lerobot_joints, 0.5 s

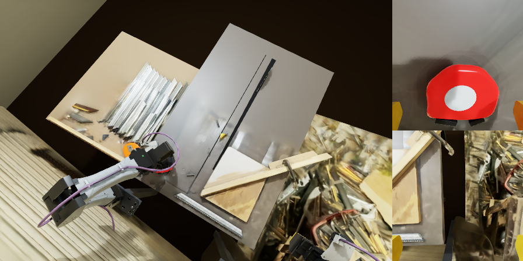R joints -12 77 97 -84 -5 -12, 273 -350 301, 44 0 -90, 3 -100 1, 93. L joints -21 80 43 -47 0 -73, 217 226 43, 10 -4 -99, 78 -62 10, 92. Camera 225 40 1017, 21 14 -97, 55 -83 0
{"right_j1.pos": -11.8, "right_j2.pos": 77.3, "right_j3.pos": 96.9, "right_j4.pos": -84.1, "right_j5.pos": -5.4, "right_j6.pos": -12.3, "right_grip.pos": 100, "left_j1.pos": -20.9, "left_j2.pos": 80.1, "left_j3.pos": 43.0, "left_j4.pos": -46.5, "left_j5.pos": 0.0, "left_j6.pos": -72.7, "left_grip.pos": 99}

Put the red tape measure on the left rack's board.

{"right_j1.pos": -11.8, "right_j2.pos": 77.3, "right_j3.pos": 96.9, "right_j4.pos": -84.1, "right_j5.pos": -5.4, "right_j6.pos": -12.3, "right_grip.pos": 100, "left_j1.pos": -22.9, "left_j2.pos": 81.4, "left_j3.pos": 44.3, "left_j4.pos": -46.4, "left_j5.pos": 0.2, "left_j6.pos": -72.7, "left_grip.pos": 100}
